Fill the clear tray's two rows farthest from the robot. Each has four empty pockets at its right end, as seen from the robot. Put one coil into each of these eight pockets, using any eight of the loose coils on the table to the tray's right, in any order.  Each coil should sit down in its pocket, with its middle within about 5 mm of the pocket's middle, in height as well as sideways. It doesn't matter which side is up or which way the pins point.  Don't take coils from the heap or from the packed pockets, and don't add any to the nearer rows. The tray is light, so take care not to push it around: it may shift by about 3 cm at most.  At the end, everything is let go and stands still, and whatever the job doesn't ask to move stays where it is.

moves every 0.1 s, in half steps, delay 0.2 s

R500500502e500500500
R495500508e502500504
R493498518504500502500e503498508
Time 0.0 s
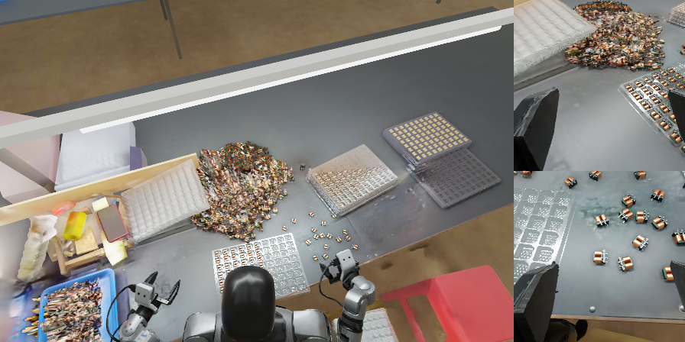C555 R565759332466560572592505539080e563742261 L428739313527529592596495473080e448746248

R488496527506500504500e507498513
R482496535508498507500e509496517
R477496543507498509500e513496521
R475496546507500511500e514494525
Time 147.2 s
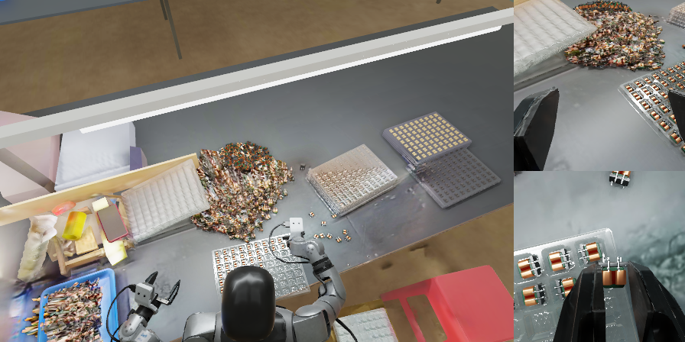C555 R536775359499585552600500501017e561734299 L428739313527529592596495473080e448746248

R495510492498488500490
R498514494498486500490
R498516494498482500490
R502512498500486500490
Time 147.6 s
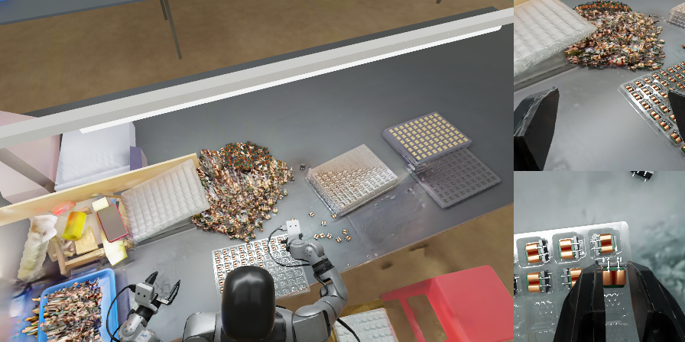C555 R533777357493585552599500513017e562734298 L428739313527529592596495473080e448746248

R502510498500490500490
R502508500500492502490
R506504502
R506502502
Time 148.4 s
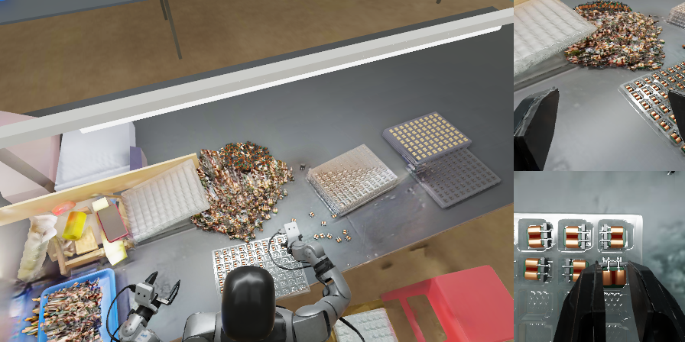C555 R532780356487585550597500525017e564733298 L428739313527529592596495473080e448746248

R506498502
R508498503
R506498502
R506498502
R506500502
R506500502
R506498502
R506498502
R504498502
R504498502
R504498502
R504498502
R504498502
R504498502
R504498502
R504500502
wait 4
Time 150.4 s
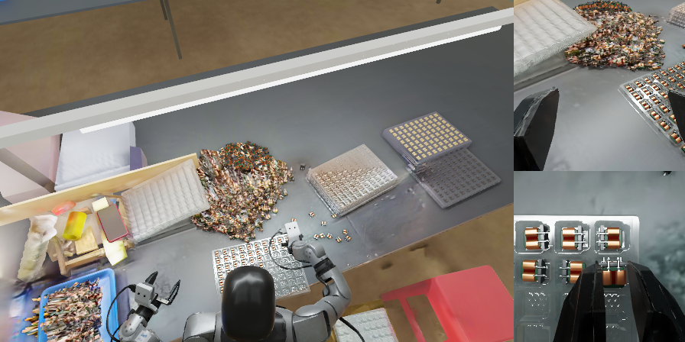C555 R533780356487585551597500524017e564732298 L428739313527529592596495473080e448746248

R500502498
R500502496500504500490
R500506498
R496506498
R494508500
R498512498
R496512498
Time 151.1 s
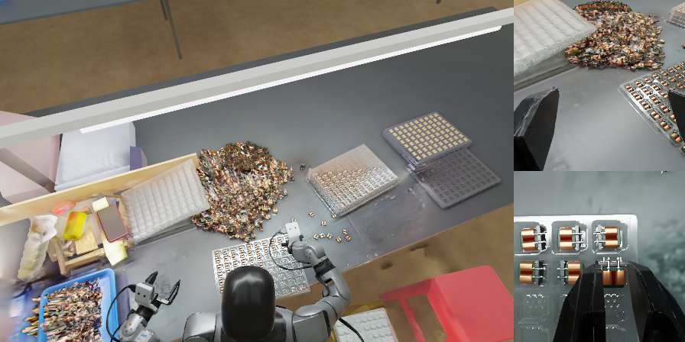C555 R533781356488585551598500522017e563733297 L428739313527529592596495473080e448746248

R496512496
R496508496
R496506496
R496506496
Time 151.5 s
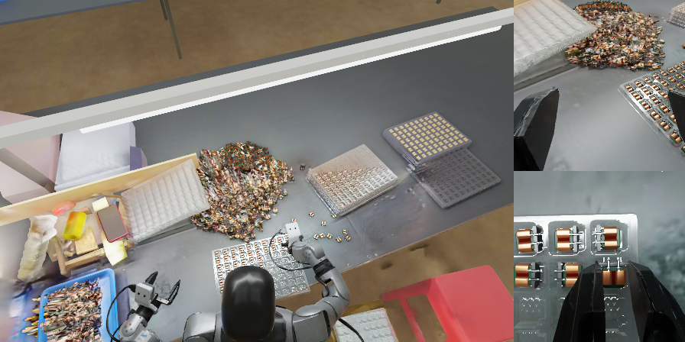C555 R533782357488585552598500521018e563733297 L428739313527529592596495473080e448746248

R496506496
R496504496
R496504496
R496504494
R496504496
R496504496
R496504496
R494502496
R494502496
R496502496
R494502496
R494504496
R496502496
R494502496
R494504496
R496504496
R496504496
R496504496
R496502498
R496502496
R496502498
R496502498
R494502496
R492502495
R492502495
R492502495
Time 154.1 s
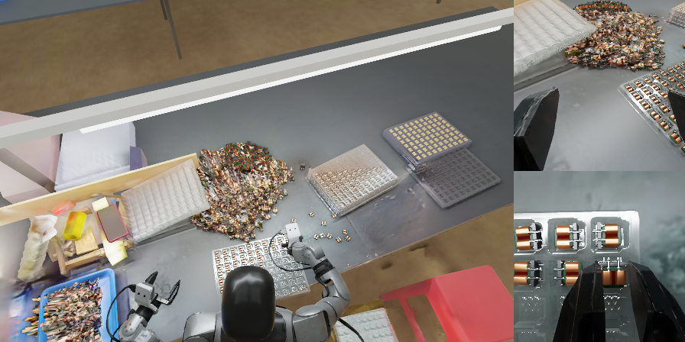C555 R533782356488585551598500521018e563734297 L428739313527529592596495473080e448746248

R494502496500498500514
R494502496500498500510
R494502498500498500507
R496502498
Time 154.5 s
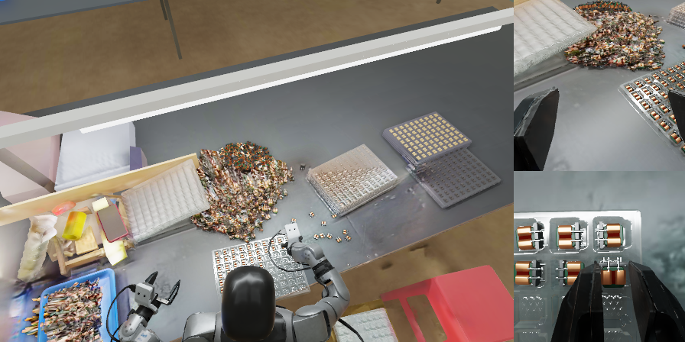C555 R533782356488585551598500521023e563734297 L428739313527529592596495473080e448746248

R496502498
R496502498
R496498498
R496494498
R496484498
R496472498
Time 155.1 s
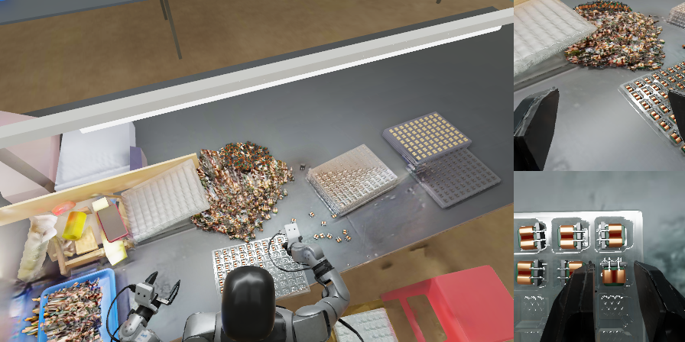C555 R532782356488585552598500522027e563734297 L428739313527529592596495473080e448746248

R496458498500498502534
R498450496500496502534
R497446486500492502521
R499446478500490502500
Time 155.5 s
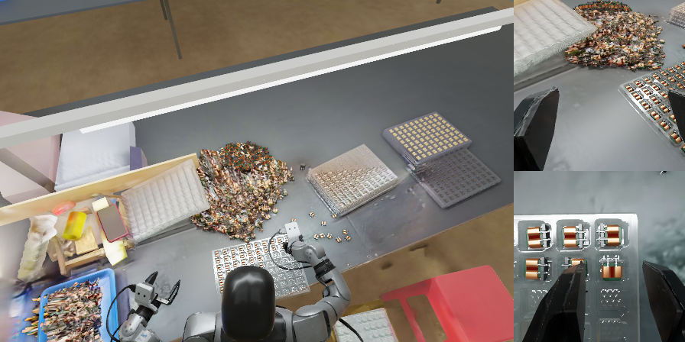C555 R533778356489585551598500522048e564733297 L428739313527529592596495473080e448746248

R498450472500488502500
R498458466500488502500
R498470468498488502500
R498478472500490502500
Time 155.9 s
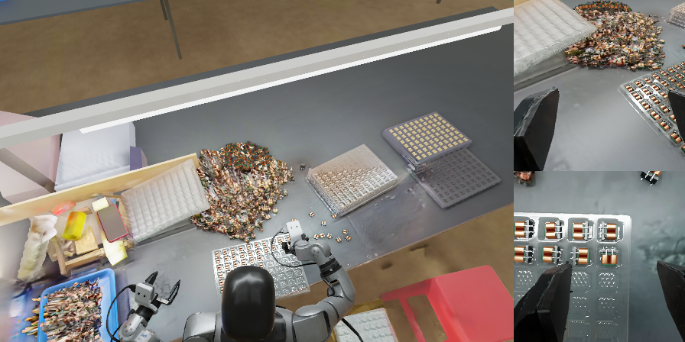C555 R533770353487585551597500526060e567730297 L428739313527529592596495473080e448746248

R497486480500492502500
R499490484
R499494492
R500498494
